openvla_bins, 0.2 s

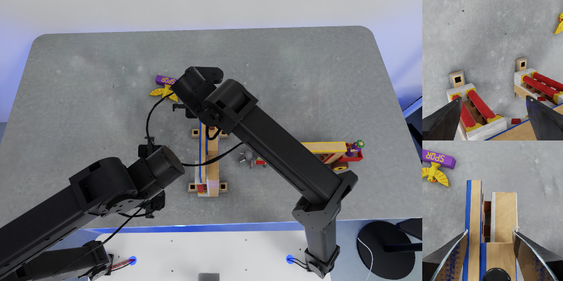R -5 -95 695, -4 -22 97, 100 0 4, 41. L -123 74 639, 5 -6 100, 5 -100 -7, 62. Camera 847, 0 -41 -91

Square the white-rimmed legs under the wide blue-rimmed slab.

128 128 128 128 128 127 117 128 129 133 127 131 102 180
